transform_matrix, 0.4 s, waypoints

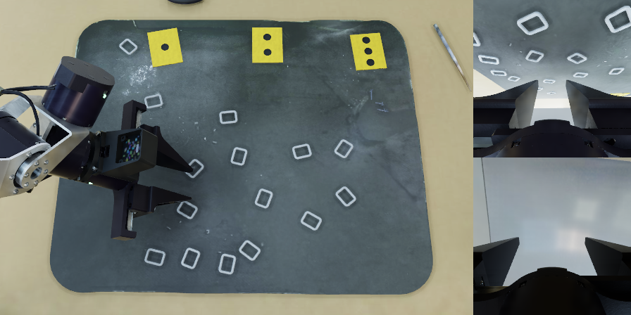R 233 -359 174, 98 -19 2, 19 97 -12, 88. L 202 66 49, -2 -72 -70, 100 -3 1, 36. Camera -7 -5 706, 35 0 -94, -1 -100 -1
right matrix: -0.001 0.189 0.982 0.233 -0.127 0.974 -0.188 -0.359 -0.992 -0.125 0.023 0.174; gripper: 0.088
left matrix: 0.029 0.999 -0.015 0.202 0.696 -0.031 -0.717 0.066 -0.718 0.010 -0.696 0.049; gripper: 0.036

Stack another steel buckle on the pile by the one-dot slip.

left matrix: 0.143 0.980 -0.139 0.118 0.682 -0.199 -0.704 0.035 -0.717 0.006 -0.697 0.033
